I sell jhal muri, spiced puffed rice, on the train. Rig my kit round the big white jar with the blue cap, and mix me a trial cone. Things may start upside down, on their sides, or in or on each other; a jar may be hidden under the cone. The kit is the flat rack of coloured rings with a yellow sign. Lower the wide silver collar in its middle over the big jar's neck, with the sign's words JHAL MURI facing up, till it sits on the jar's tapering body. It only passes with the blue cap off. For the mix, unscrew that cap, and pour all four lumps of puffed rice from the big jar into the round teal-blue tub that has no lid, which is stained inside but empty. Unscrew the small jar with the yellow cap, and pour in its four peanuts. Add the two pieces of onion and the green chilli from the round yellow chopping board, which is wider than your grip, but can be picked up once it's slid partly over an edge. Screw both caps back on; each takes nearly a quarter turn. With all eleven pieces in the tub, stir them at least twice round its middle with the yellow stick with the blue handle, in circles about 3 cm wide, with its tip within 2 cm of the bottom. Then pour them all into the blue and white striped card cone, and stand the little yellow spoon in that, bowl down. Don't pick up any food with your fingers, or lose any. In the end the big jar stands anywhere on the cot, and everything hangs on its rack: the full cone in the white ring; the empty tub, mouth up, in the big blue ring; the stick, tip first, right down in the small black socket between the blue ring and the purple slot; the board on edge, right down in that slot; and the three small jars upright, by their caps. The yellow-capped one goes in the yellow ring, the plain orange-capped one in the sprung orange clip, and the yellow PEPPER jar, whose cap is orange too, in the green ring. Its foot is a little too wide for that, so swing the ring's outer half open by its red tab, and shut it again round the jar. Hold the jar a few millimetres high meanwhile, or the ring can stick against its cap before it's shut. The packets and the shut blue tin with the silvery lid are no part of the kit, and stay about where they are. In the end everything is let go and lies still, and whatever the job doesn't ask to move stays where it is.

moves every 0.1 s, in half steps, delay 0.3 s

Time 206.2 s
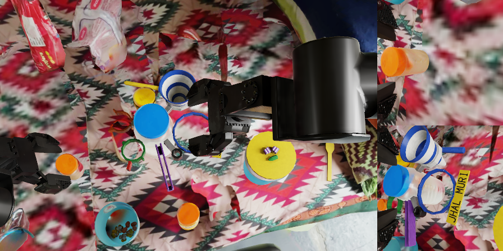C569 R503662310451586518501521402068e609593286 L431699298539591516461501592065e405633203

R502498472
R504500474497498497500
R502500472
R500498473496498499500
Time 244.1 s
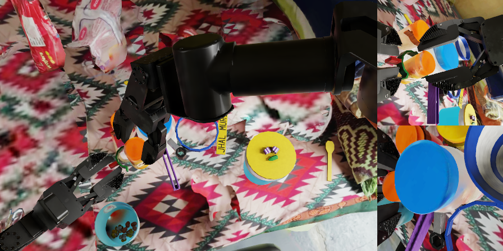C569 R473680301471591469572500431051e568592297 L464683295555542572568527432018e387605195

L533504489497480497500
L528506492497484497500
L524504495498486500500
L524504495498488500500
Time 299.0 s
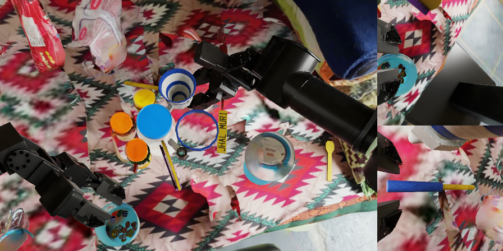C569 R503713353437577511518500598043e586626281 L465678269550582472439511422024e388592223

L482516481495488495500
L482516480495490495500
L482518481495490495500
L484516482495490495500
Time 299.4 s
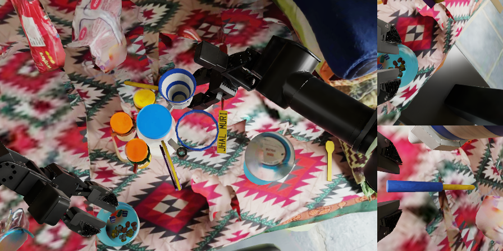C569 R503713353437577511518500598043e586626281 L461682265556579474446511417024e387593218

L489510487497494497500
L490510488497494497500
L490510490497494495500
L487512487497492495500
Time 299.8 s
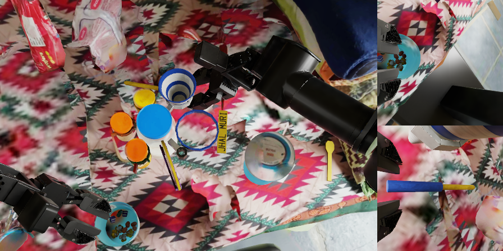C569 R503713353437577511518500598043e586626281 L458685262559576475451510414024e386594214

L490510490497494497500
L490508490497494497500
L492506490497494497500e500508484
L492506490497494497500
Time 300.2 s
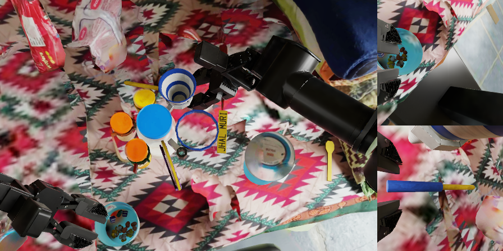C569 R503713353437577511518500598043e586626281 L456687260562575476454510412024e386594212

L494506492
L493506494498496498500
L493504496
L493504494498496498500
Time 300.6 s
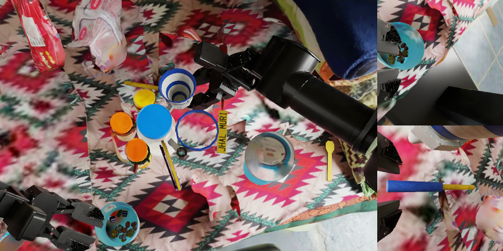C569 R503713353437577511518500598043e586626281 L455688258564573476457509410024e386595210

L494506492498494498500
L494506492498494498500
L494506492
L494506492498496498500
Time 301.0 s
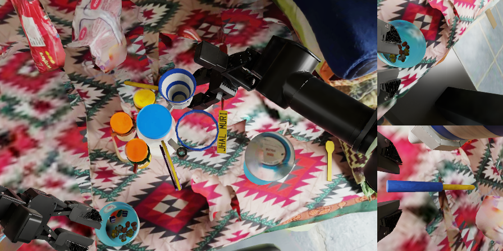C569 R503713353437577511518500598043e586626281 L453689257565572478459509409024e385596209

L494506492
L494506492497496497500
L497502495
L498502498
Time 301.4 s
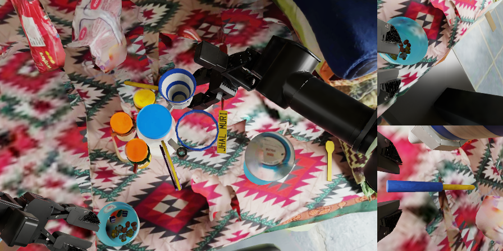C569 R503713353437577511518500598043e586626281 L452690256566571478461509409024e385596208

hold
hold
hold
R500500500500502500460
